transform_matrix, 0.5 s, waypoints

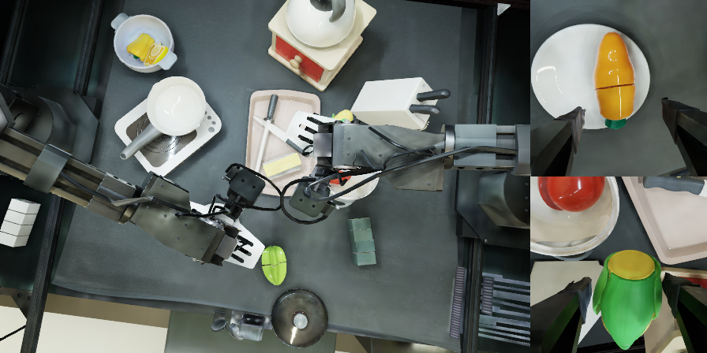R 45 -97 127, 25 -10 -96, 34 94 -1, 47. L -151 79 59, 0 0 -100, -38 -93 0, 52. Camera -109 7 709, 12 1 -99, 13 -99 0
right matrix: -0.908 0.336 0.248 0.045 0.322 0.942 -0.096 -0.097 -0.266 -0.008 -0.964 0.127; gripper: 0.047
left matrix: 0.926 -0.378 -0.002 -0.151 -0.378 -0.926 0.004 0.079 -0.003 -0.003 -1.000 0.059; gripper: 0.052

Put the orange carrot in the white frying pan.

right matrix: -0.908 0.336 0.249 0.045 0.322 0.942 -0.097 -0.097 -0.267 -0.008 -0.964 0.126; gripper: 0.041
left matrix: 0.926 -0.378 0.002 -0.150 -0.378 -0.926 0.019 0.084 -0.005 -0.018 -1.000 0.028
